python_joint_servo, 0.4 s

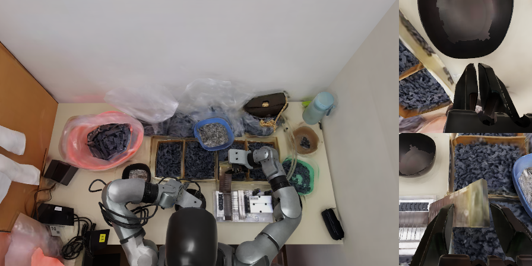R joints -71 -55 55 31 35 1 75, 324 -103 103, -1 71 -70, 100 1 -1, 42. L joints -124 51 -110 -37 -55 54 -36, 199 79 87, -1 0 -100, -89 46 1, 5. Camera 26 -4 1120, 39 1 -92, 3 -100 0
right.servo_j([-1.243, -0.953, 0.962, 0.534, 0.614, 0.015, 1.301])
right.gripper.move(0.042)
left.servo_j([-2.158, 0.888, -1.917, -0.650, -0.961, 0.934, -0.620])
left.gripper.move(0.005)

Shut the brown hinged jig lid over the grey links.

right.servo_j([-1.210, -1.047, 0.963, 0.306, 0.658, 0.128, 1.217])
left.gripper.move(0.004)
